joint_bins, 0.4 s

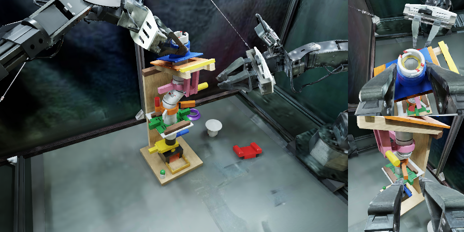R joints -38 -33 49 -100 -12 97, 187 -140 289, 40 87 -31, 91 -42 0, 22. L joints 37 10 -21 -40 56 47, 230 -37 388, -5 -86 -50, -100 6 0, 43. Camera -225 189 633, 67 -32 -67, -42 -91 1

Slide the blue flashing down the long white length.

128 128 128 128 128 128 84 128 127 135 125 123 133 0
